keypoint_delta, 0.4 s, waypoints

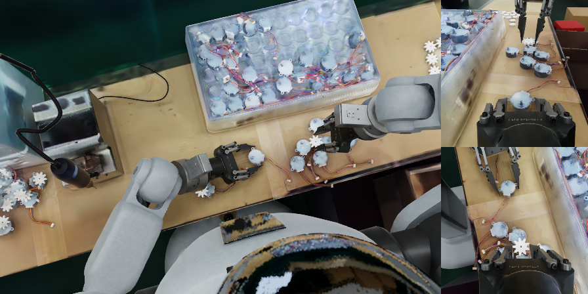R 233 949 204, -30 95 0, -1 0 100, 31. L 91 1000 175, 76 57 30, 36 1 -93, 50. Camera 1014, 0 98 20, 100 0 0

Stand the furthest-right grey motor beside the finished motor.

R404506476501499506498500484 L500500500495500514505500486
